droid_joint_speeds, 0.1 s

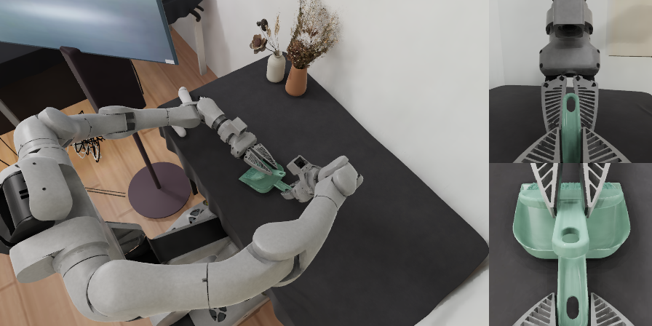R joints 6 -29 -116 -57 44 -2 65, 581 -77 45, -9 43 -90, 98 20 0, 30. L joints 56 36 39 -61 -40 -15 -65, 563 4 102, 21 -97 -12, -98 -21 0, 19. Camera 150 -450 1113, 29 44 -85, 83 -55 0

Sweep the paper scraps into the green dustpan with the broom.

[0.00, 0.00, 0.00, 0.00, 0.00, 0.00, 0.00, 1.00, -0.04, -0.08, 0.04, 0.03, 0.04, 0.02, 0.06, 1.00]
